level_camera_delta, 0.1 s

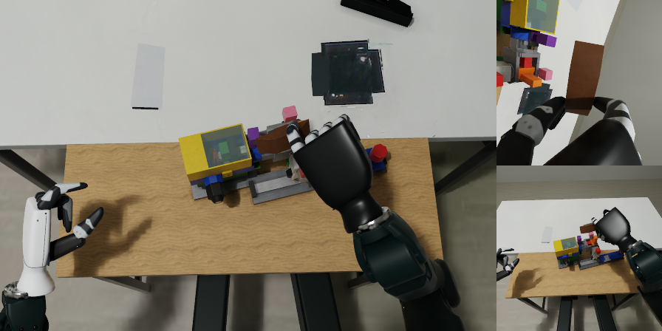R 72 711 266, -32 58 75, -34 -81 48, 28, tips 8 72 188, 24 120 186, 7 87 132, -14 98 127, -34 112 121. L -240 777 184, 85 -19 49, -53 -39 76, 36, tips 10 98 185, 0 140 196, 15 94 146, 37 102 140, 57 114 131. Camera 1017, 0 96 29, 100 0 0

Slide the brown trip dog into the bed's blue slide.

R514505495491501496472t500500500i500500500r500500500 L473505485501497510506t500501500i500499500
